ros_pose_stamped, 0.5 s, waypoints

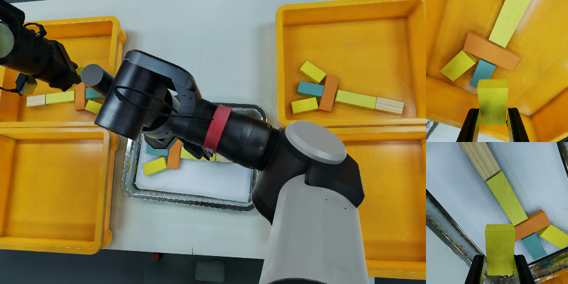R 290 -14 91, 0 0 -100, -80 60 0, 29. L 437 259 94, 8 -12 -99, 85 52 1, 28. Camera 154 -198 720, 17 16 -97, 3 -99 -15
right_pose: {position: {x: 0.2900, y: -0.0144, z: 0.0912}, orientation: {x: 0.446, y: -0.895, z: -0.001, w: 0.001}}
right_gripper: {position: 0.0286}
left_pose: {position: {x: 0.4373, y: 0.2592, z: 0.0939}, orientation: {x: 0.487, y: 0.871, z: -0.031, w: 0.063}}
left_gripper: {position: 0.0282}

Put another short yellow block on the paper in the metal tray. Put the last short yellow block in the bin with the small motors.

right_pose: {position: {x: 0.3038, y: 0.0673, z: 0.0481}, orientation: {x: 0.503, y: -0.864, z: -0.002, w: 0.000}}
right_gripper: {position: 0.0000}
left_pose: {position: {x: 0.4640, y: 0.2462, z: 0.0477}, orientation: {x: 0.497, y: 0.865, z: -0.033, w: 0.061}}
left_gripper: {position: 0.0000}
